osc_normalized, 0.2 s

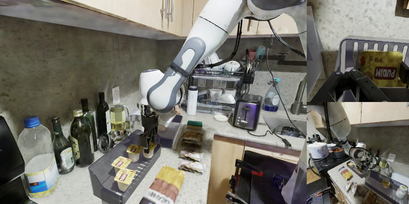R 557 56 66, 0 0 -100, -18 98 0, 60. Camera 200 578 487, 52 -80 -31, -84 -55 1

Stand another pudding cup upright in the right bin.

[-0.001, -0.047, 0.268, 0.005, 0.007, 0.000, 0.55]
